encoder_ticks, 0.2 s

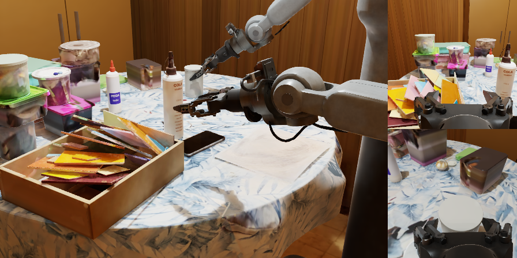R joints 20 45 -103 53 106 6 -15, 743 -359 77, 73 29 -62, 37 -93 1, 85. L joints 99 -75 -34 -130 -11 17 2, 411 209 205, 95 -15 -26, -15 -99 1, 89. Camera -79 995 539, 47 -79 -40, -86 -52 0
2271,2556,873,2654,3255,2120,1877,85,3174,1193,1661,573,1924,2238,2075,89

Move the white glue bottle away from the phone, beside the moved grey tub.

2271,2556,873,2654,3255,2120,1877,89,3174,1193,1661,573,1924,2238,2075,89
